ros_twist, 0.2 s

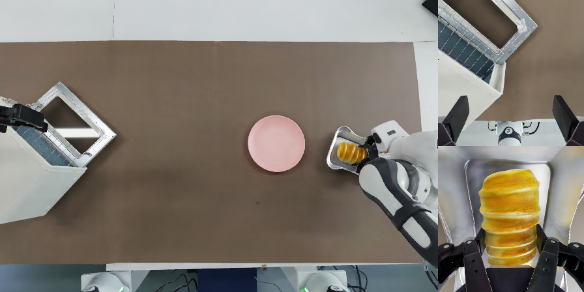R 495 -503 15, 0 0 -100, 93 -37 0, 65. L 540 413 317, -13 -1 -99, 1 -100 1, 88. Camera 442 -20 846, 11 0 -99, 0 -100 0

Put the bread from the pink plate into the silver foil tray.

right_twist: {linear: {x: -0.008, y: 0.005, z: 0.006}, angular: {x: 0.01, y: 0.02, z: 0.00}}
right_gripper: {position: 0.026}
left_twist: {linear: {x: 0.000, y: 0.000, z: 0.000}, angular: {x: 0.00, y: 0.00, z: 0.00}}
left_gripper: {position: 0.088}
